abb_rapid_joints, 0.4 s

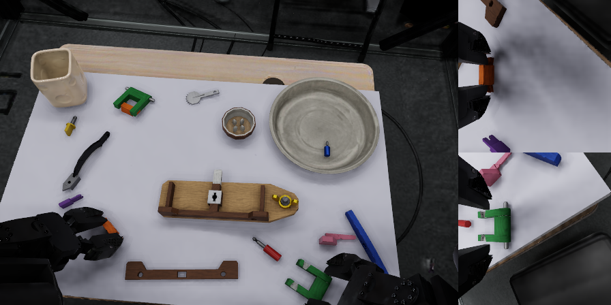R joints -71 -72 86 -150 75 -60 39, 218 -136 65, 18 30 -94, -87 50 -1, 52. L joints 25 33 8 -151 152 -76 70, 295 268 43, 37 -35 -86, 68 73 0, 30. Camera 155 21 759, 41 3 -91, 7 -100 0
T_ROB_R: MoveAbsJ [-71.0,-72.1,85.8,-150.1,74.6,-59.7,39.2], vmax, fine, tool0;
T_ROB_R: g_MoveTo 52.4;
T_ROB_L: MoveAbsJ [25.0,33.4,7.8,-150.9,152.2,-75.8,70.2], vmax, fine, tool0;
T_ROB_L: g_MoveTo 29.7;

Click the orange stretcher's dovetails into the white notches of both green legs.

T_ROB_R: MoveAbsJ [-64.2,-88.0,88.0,-157.4,101.8,-48.8,18.4], vmax, fine, tool0;
T_ROB_R: g_MoveTo 80.8;
T_ROB_L: g_MoveTo 0.0;
